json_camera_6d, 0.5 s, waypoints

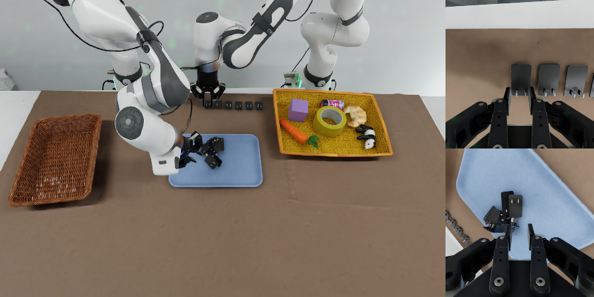R -87 24 939, 34 23 91, -66 75 6, 26. L -60 -181 1165, -3 66 75, 100 2 3, 28. Camera 868, 2 -58 -81
{"right": {"position": [-0.087, 0.024, 0.939], "rotation": [0.673, 0.620, -0.402, -0.658, 0.751, 0.058], "gripper": 0.026}, "left": {"position": [-0.060, -0.181, 1.165], "rotation": [-0.003, -0.755, 0.656, 0.999, 0.019, 0.026], "gripper": 0.028}}

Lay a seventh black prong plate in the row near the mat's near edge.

{"right": {"position": [-0.054, 0.041, 0.959], "rotation": [0.668, 0.615, -0.419, -0.656, 0.753, 0.059], "gripper": 0.027}, "left": {"position": [-0.026, -0.209, 1.098], "rotation": [-0.194, -0.752, 0.630, 0.979, -0.110, 0.171], "gripper": 0.027}}
